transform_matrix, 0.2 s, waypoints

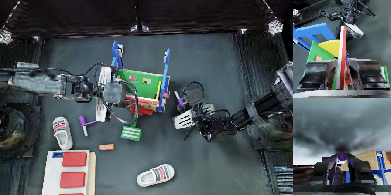R 78 -151 21, 73 31 -61, -36 93 4, 17. L 41 27 194, 10 -76 -64, -94 14 -31, 11. Camera -231 -17 837, 39 0 -92, -3 -100 -1
right matrix: -0.584 -0.359 0.728 0.078 -0.188 0.932 0.309 -0.151 -0.790 0.044 -0.611 0.021; gripper: 0.017
left matrix: -0.324 -0.941 0.096 0.041 -0.636 0.141 -0.759 0.027 0.701 -0.307 -0.644 0.194; gripper: 0.011

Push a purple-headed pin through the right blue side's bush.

right matrix: -0.493 -0.464 0.736 0.073 -0.322 0.883 0.341 -0.168 -0.808 -0.068 -0.585 0.042; gripper: 0.000
left matrix: -0.321 -0.942 0.097 0.040 -0.630 0.136 -0.764 0.028 0.707 -0.307 -0.637 0.197; gripper: 0.000
